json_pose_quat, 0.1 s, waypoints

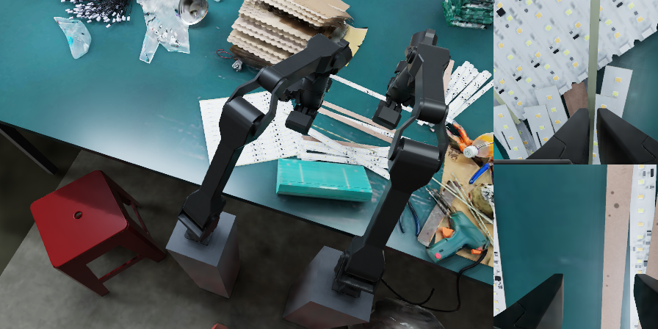R 478 -179 94, 21 6 -97, -97 16 -20, 31. L 368 24 82, -5 1 -100, 99 -12 -5, 2. Camera -201 -2 888, 43 15 -89, 33 -94 0
{"right": {"position": [0.478, -0.179, 0.094], "rotation": [0.103, -0.645, 0.756, -0.045], "gripper": 0.031}, "left": {"position": [0.368, 0.024, 0.082], "rotation": [0.020, -0.748, -0.663, 0.014], "gripper": 0.002}}

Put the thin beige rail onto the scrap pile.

{"right": {"position": [0.409, -0.121, 0.097], "rotation": [0.088, -0.660, 0.745, 0.039], "gripper": 0.032}, "left": {"position": [0.367, 0.023, 0.082], "rotation": [0.019, -0.750, -0.661, 0.016], "gripper": 0.000}}
